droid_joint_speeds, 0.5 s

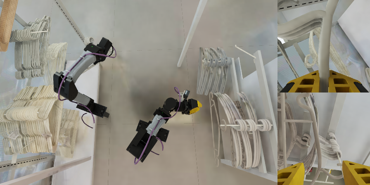R joints -15 58 8 49 56 -104, 206 -427 625, 33 -94 0, 22 8 97, 41. L joints -8 89 72 -66 -52 23, 304 317 625, 19 76 -62, -38 -52 -76, 4. Camera -46 -226 1543, 23 15 -96, 35 -93 -6

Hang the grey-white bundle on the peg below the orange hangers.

[0.00, 0.00, 0.00, 0.00, 0.00, 0.00, 0.55, 0.05, -0.16, 0.16, -0.09, -0.20, 0.37, 1.00]
